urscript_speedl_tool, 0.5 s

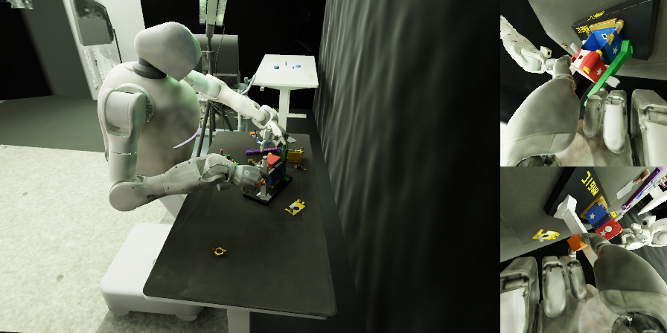R 41 701 990, 40 77 49, -79 2 61, 17, tips -48 -82 193, -47 -107 193, -28 -80 96, -7 -84 89, 10 -90 78. L 105 680 1196, -22 71 -67, 95 1 -31, 92, tips -56 43 197, -57 151 197, -25 77 97, -6 79 93, 13 85 83. Camera 816, 0 53 85, 100 0 0

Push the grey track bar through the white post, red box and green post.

speedl(in_tool([0.000, 0.000, 0.000, 0.00, 0.00, 0.00]), a=5) # right
rq_move(155) # right
set_thumb([-0.010, 0.018, 0.007]) # right
set_index([-0.007, -0.015, 0.005]) # right
set_middle([0.000, 0.000, 0.000]) # right
set_ring([0.000, 0.000, 0.000]) # right
set_little([0.000, 0.000, 0.000]) # right
speedl(in_tool([-0.001, -0.001, 0.000, 0.00, 0.00, 0.00]), a=5) # left
rq_move(10) # left
set_thumb([0.000, 0.000, 0.000]) # left
set_index([0.000, 0.000, 0.000]) # left
set_middle([0.000, 0.000, 0.000]) # left
set_ring([0.000, 0.000, 0.000]) # left
set_little([0.000, 0.000, 0.000]) # left
